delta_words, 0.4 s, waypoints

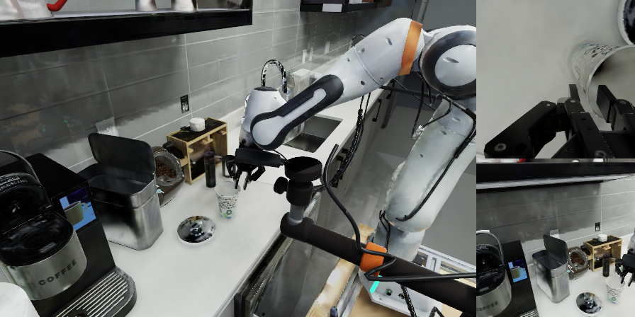R 9 559 791, -20 98 -1, -98 -20 -7, 26. Camera 851, 0 50 87, 100 0 0

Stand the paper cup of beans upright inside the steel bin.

R left 5 down 22 near 6 tipaway 0
